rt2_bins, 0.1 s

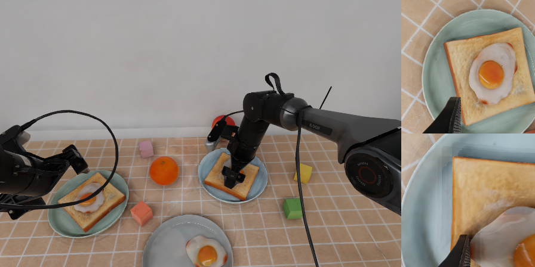R 432 -75 32, 5 16 -99, 92 -39 -2, 89. L 314 293 135, 50 0 -86, 55 -77 32, 95. Camera 18 22 544, 73 -1 -68, -1 -100 1

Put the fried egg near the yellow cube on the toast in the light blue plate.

0 129 128 134 129 127 127 30 128 128 128 128 128 128 2
